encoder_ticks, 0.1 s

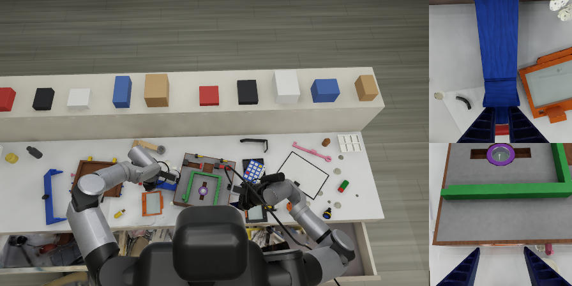R joints -19 -50 31 -103 -74 56 -142, 330 -128 45, 15 63 -76, 97 -23 0, 55. L joints -79 50 -97 -76 -92 -55 -35, 413 224 30, 0 0 -100, -97 23 0, 16. Camera -1 -26 1341, 42 -2 -91, -4 -100 1
1827,1480,2403,881,1202,2690,436,55,1149,2620,942,1178,1001,1425,1652,16

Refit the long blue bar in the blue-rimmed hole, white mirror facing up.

1827,1480,2403,881,1202,2690,436,56,1147,2617,941,1175,998,1423,1645,13
